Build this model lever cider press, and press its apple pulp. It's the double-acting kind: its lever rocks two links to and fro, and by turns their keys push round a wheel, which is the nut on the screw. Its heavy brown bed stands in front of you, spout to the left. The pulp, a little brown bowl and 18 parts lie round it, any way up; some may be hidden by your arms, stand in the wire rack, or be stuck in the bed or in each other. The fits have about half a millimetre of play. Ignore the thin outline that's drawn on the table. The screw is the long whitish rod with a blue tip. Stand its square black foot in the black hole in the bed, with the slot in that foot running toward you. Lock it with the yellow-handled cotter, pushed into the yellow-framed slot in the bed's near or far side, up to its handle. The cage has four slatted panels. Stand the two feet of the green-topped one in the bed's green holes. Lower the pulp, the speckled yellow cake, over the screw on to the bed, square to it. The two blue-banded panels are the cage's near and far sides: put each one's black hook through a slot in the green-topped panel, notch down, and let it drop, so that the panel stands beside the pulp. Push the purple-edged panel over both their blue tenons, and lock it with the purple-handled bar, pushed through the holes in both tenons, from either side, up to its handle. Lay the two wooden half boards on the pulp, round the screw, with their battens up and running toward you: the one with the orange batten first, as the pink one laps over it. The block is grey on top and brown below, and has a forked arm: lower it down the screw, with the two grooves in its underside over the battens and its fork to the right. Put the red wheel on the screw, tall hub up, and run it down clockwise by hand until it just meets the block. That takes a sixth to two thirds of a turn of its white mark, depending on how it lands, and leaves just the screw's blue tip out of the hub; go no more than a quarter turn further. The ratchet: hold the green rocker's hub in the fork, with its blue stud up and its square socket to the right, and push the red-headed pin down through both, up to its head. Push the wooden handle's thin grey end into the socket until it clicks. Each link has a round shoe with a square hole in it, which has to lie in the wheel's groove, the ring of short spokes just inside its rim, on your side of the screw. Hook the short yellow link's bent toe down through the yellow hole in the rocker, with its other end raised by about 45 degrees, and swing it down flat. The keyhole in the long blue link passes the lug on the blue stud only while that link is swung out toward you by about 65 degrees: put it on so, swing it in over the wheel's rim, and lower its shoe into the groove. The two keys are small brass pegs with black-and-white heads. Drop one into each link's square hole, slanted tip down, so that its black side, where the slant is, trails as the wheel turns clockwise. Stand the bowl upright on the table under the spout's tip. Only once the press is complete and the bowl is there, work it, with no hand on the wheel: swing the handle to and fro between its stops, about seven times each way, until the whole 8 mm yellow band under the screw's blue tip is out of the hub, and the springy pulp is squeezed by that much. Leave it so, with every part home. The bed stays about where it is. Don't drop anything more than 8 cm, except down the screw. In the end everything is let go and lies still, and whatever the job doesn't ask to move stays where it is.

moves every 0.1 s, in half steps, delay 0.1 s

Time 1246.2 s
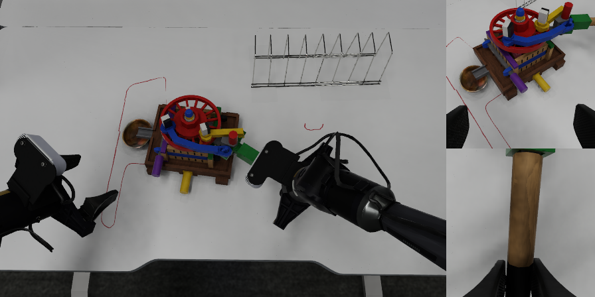C566 R530694316505595531552471580020 L444668313555562556574495433085

R506500492
R506500494
R506502496
R504502496
hold
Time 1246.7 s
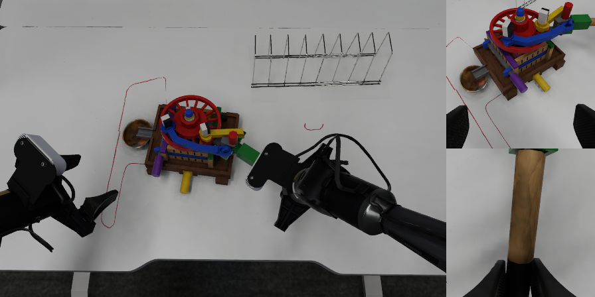C566 R530693315505595532551470581020 L444668313555562556574495433085

hold
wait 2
R513502521500484500500
R526504543500470500500
R533504559502458500500
R525500569502454502500
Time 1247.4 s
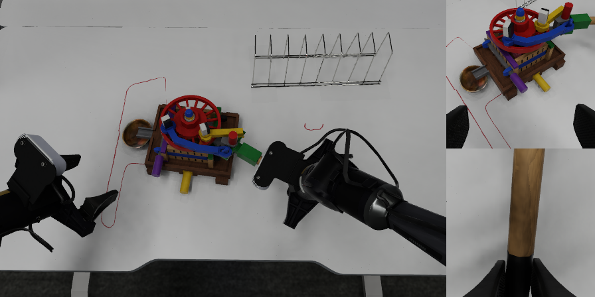C566 R535694318504595531539470587020 L444668313555562556574495433085

R516498577504452504500
R510494584504450504500
R502494588506450504500
R498494588506450504500
R495494564506468504500
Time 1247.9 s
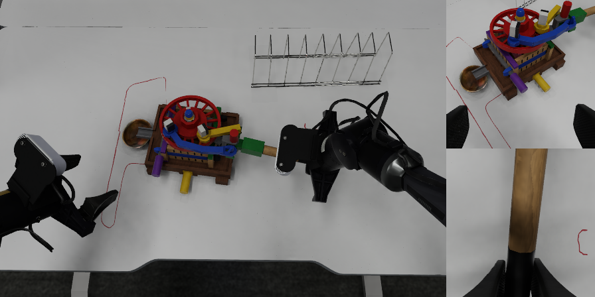C566 R539695332492595529507471596020 L444668313555562556574495433085

R495494558504472504500
R495494556502474504500
R493494558504472504500
R496494544504482502500
R496494538504486502500
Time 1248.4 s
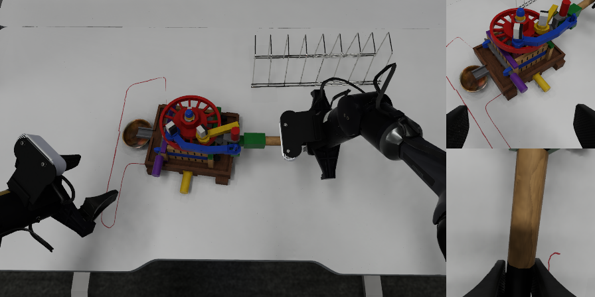C566 R539694340485595527488471595020 L444668313555562556574495433085

R494494536502488502500
R494494538504488504500
R494494536504490504500
R494494536504490504500
R494494536504490504500
